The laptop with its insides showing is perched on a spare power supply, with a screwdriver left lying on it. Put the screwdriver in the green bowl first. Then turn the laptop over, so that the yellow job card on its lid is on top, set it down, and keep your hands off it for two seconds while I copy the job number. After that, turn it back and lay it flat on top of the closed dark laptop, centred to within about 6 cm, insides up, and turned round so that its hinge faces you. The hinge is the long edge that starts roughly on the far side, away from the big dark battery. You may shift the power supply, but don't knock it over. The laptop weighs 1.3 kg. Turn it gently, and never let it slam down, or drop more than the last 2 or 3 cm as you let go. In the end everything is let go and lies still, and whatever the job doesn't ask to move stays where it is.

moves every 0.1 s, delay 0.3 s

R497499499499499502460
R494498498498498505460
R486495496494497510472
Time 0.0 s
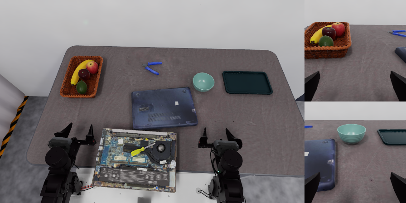C560 R564687321503528596600501496092 L415684325509518598600497491092

R480491494492495515491
R477489493491495518500
R476491492489495519500
R474491492487496518500
R474491491486496518500
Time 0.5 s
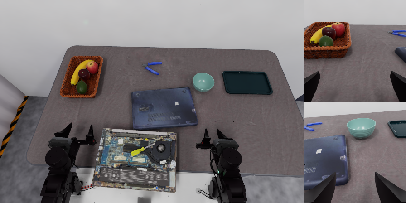C560 R557686320492537593599516502050 L415684325509518598600497491092

R475490491486497517500
R475490491485497517500
R473490491484498516500
R472491491483498515500
R473491491482500513500
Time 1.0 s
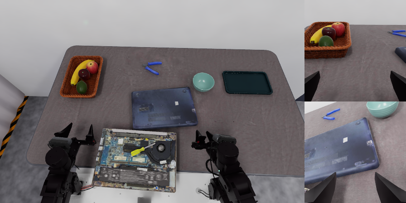C560 R544682316473551581591542503050 L415684325509518598600497491092

R473491491481500512500
R472491491481502511500
R471491490480502510500
R471492490479504508500
R471493490479505507500
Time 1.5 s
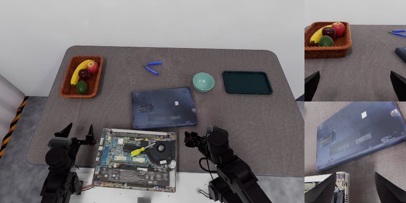C560 R532679312459564565581558493050 L415684325509518598600497491092

R470494489479506506500
R470494489479507504500
R469494489479509502500
R469496489479510500500
R469497489479511499500
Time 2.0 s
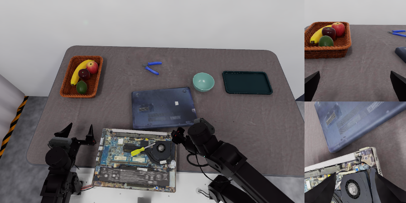C560 R515676307453578541573560468050 L415684325509518598600497491092

R469498489480513497500
R469499488481514495500
R471500488482515494500
R472501489483516492500
R473502489485516491500
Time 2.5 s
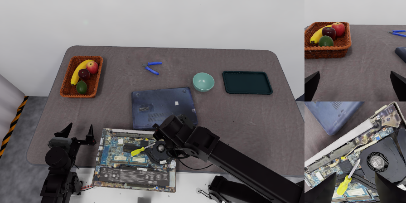C560 R498675303459589520567545441050 L415684325509518598600497491092

R485502493490512494500
R489502494492511493500
R488501494492511493500
R486503494493510493500
R493503495494508493500
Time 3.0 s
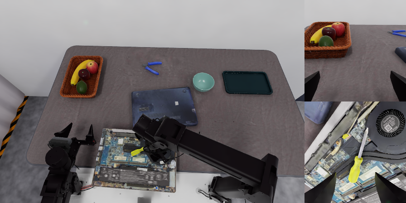C560 R486675299469595509557526422050 L415684325509518598600497491092

R495504496495508494500
R496505496496507494500
R496506496497507494500
R497506497497506495500
R498505498497506495500
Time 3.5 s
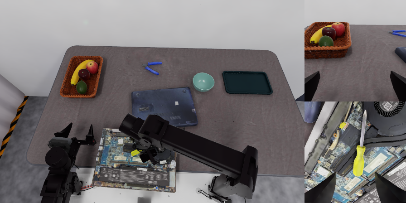C560 R480676298476597504548515414050 L415684325509518598600497491092

R498505498497506494500
R498505497497505494500
R501504498498504495500
R503502499499502497500
R504501499499501497500
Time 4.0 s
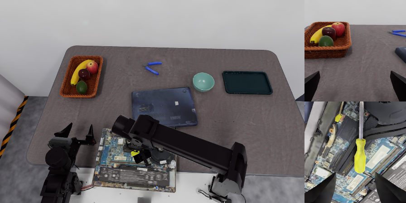C560 R476678297480598501542510410050 L415684325509518598600497491092

R504501499
R504501499
R504502499
R503502500
hold
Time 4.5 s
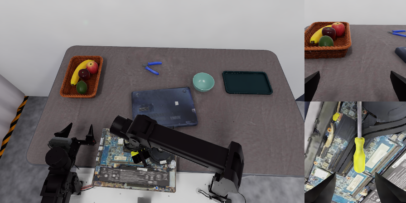C560 R476678297481598501541509409050 L415684325509518598600497491092

hold
hold
hold
R499507500499499499500
R499514500497498498500
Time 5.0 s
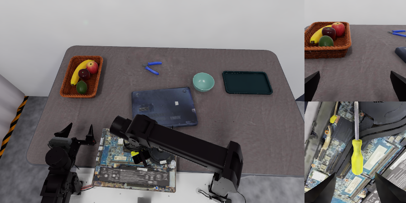C560 R477679296483598500541507409050 L415684325509518598600497491092

R499512500497498499500
R499511499497498500500
R498510499
R498511498498499500500
R498510498
R499509499498498500500
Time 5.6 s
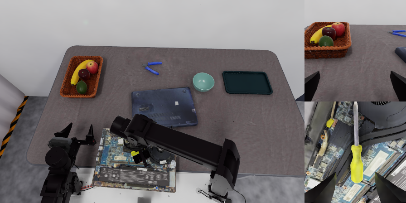C560 R477684297485599497542504409050 L415684325509518598600497491092

R499509499
R499509499498498500500
R499508499
R499505499
R499502499
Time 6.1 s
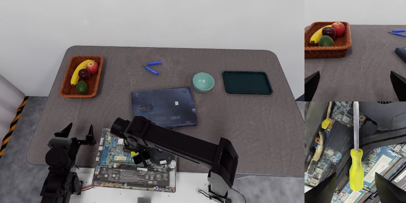C560 R477688296486599495543501410050 L415684325509518598600497491092

R499501499
R499501498
R499501498
R499501498
hold
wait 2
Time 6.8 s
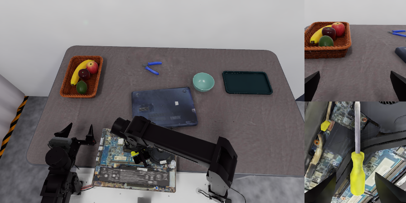C560 R477689297486599494543501410050 L415684325509518598600497491092

hold
R500500500500500500460
R500500500500500500460
R500500500500500500463
R500500500500500500482
R500500500500500500482
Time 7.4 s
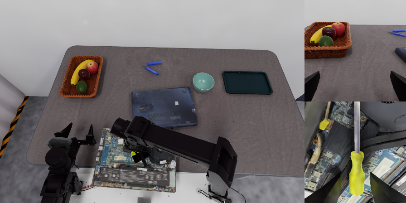C560 R477689296485599494544501410018 L415684325509518598600497491092

R500500500500500500482
R500492501
R501483501
R510473512500502500490
R519468522501505500490
R526477529503500500490
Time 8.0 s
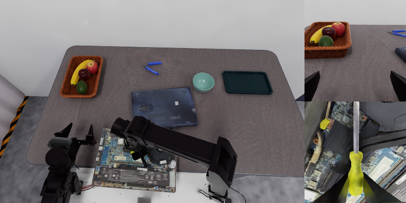C560 R476688296485599494544501410018 L415684325509518598600497491092

R528489529506493501490
R527498530507488501490
R525498532508487501490
R524498533509487501490
R525498533509487501490
